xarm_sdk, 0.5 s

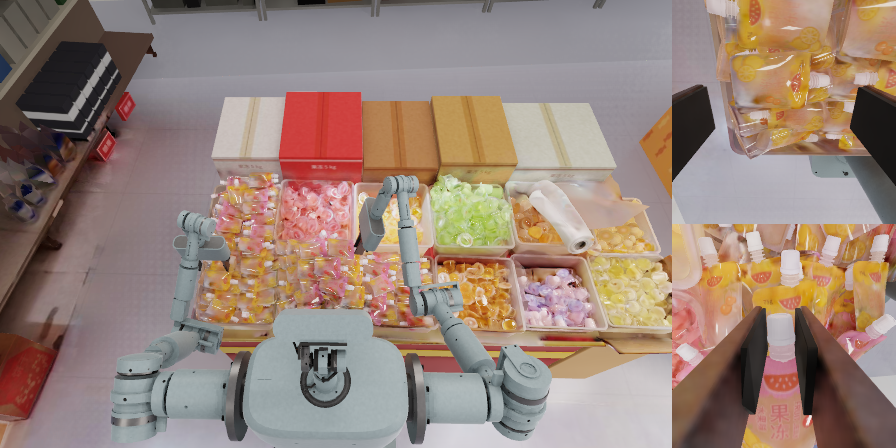R 522 -83 298, -17 26 -95, -98 -11 15, 17. L 466 415 270, 1 1 -100, -1 -100 -1, 88. Camera -129 -34 1527, 52 2 -85, 2 -100 -2
right.set_servo_cartesian([522.1, -82.7, 298.3, 171.1, 16.0, -86.2])
right.set_gripper_position(163)
left.set_servo_cartesian([465.5, 415.0, 270.2, -179.2, -0.6, -0.4])
left.set_gripper_position(847)

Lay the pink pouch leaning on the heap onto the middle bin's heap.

right.set_servo_cartesian([539.2, -52.1, 269.3, 168.2, 10.8, -85.1])
right.set_gripper_position(285)
left.set_servo_cartesian([464.6, 413.2, 269.2, -179.2, -0.5, -0.5])
left.set_gripper_position(846)
